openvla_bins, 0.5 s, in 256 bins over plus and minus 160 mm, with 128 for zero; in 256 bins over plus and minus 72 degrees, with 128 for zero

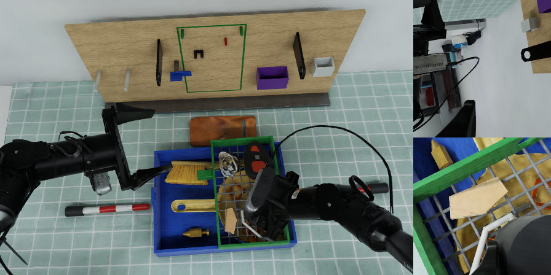R 117 147 761, -42 21 88, 42 -82 39, 65. L -91 6 636, 88 -18 43, -31 -91 27, 99. Camera 858, -4 -45 -89

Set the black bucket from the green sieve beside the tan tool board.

111 105 94 109 122 157 63 128 128 128 128 128 128 255
